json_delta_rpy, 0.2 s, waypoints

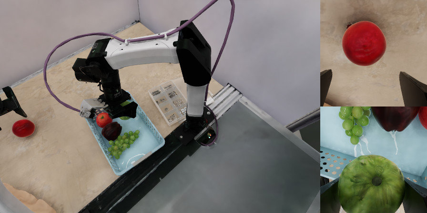R 198 -98 127, -25 25 -94, 97 10 -23, 70. L 463 248 117, 22 -1 -98, -12 -99 -2, 88. Camera -105 -5 689, 36 -32 -88, -66 -75 0

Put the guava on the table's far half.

{"right": {"position": {"x": 3.9, "y": -4.3, "z": 12.1}, "rotation": {"roll": 0.3, "pitch": 0.0, "yaw": 0.4}, "grip": 0.63}, "left": {"position": {"x": 0.0, "y": 0.1, "z": 0.6}, "rotation": {"roll": 0.2, "pitch": -0.2, "yaw": 0.3}}}
